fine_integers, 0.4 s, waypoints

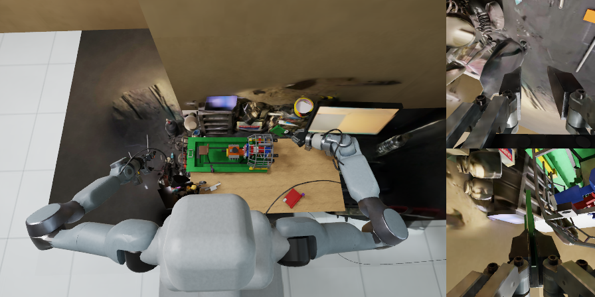R 473 -327 337, 43 73 -53, -86 51 1, 5. L 444 374 165, 56 -21 -80, -15 92 -35, 25. Camera 60 -28 1460, 29 0 -96, -3 -100 -1
47316,-32684,33715,-10816,19128,6104,523,44365,37384,16466,-3397,25237,-4053,2543

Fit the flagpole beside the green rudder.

43957,-36256,27304,-15161,18422,7123,0,45642,44085,6701,-2053,26382,-262,2696
